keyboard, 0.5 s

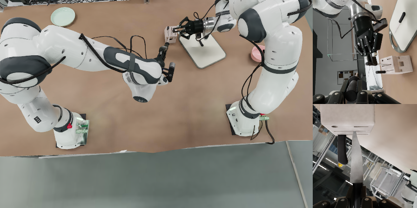R 112 884 797, -99 14 -6, 13 55 -82, 15. L 49 801 605, 35 16 92, -5 99 -15, 16. Camera 1078, 0 94 33, 100 0 0

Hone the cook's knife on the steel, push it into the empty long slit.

R> f10 w5 x14 L> x16
